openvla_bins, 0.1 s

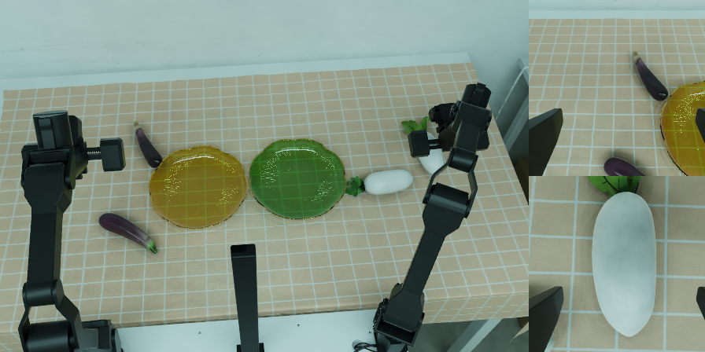R 438 -70 1452, -4 19 98, 99 -11 7, 86. L -369 -53 1173, -7 -26 96, 100 -7 5, 86. Camera 1250, 0 -56 -83

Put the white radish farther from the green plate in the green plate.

128 128 139 128 128 128 254 128 128 128 128 128 128 255
